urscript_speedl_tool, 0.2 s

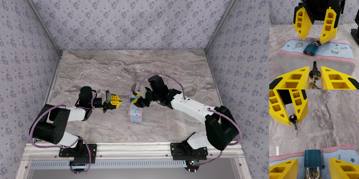R 5 801 408, -77 61 19, 23 -1 97, 39. L -86 809 393, 98 12 12, 12 2 -99, 14. Camera 958, 0 86 50, 100 0 0

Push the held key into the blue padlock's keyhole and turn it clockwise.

speedl(in_tool([-0.014, -0.002, 0.041, 0.03, -0.02, 0.04]), a=5) # right
rq_move(147) # right
speedl(in_tool([0.000, -0.002, 0.000, 0.00, 0.00, 0.00]), a=5) # left
rq_move(225) # left
